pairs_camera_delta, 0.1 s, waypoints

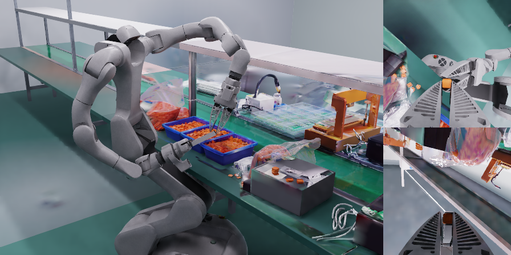R 91 29 1803, 89 -43 -14, 13 -6 99, 26. L 100 11 1806, -35 92 17, -93 -37 10, 20. Camera 869, 0 -94 -34

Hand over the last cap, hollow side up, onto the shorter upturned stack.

R: position x=-1 y=+0 z=+3 rotation rx=+0.0 ry=-0.1 rz=-0.1 grip=-8 | L: position x=-1 y=+0 z=+0 rotation rx=+0.1 ry=+0.1 rz=-0.1 grip=-2
